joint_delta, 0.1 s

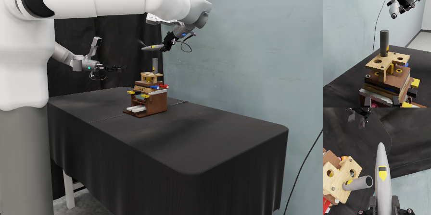R joints 95 30 -103 -53 38 -44 46, 574 -27 313, 11 89 -45, 54 32 78, 23. L joints -70 67 105 -82 -80 -31 -39, 489 206 194, 51 -85 -9, -86 -52 3, 31. Camera -209 -975 360, 61 75 -26, 77 -63 -1

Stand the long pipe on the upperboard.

R558421486557434474544477 L500500500500500500500501
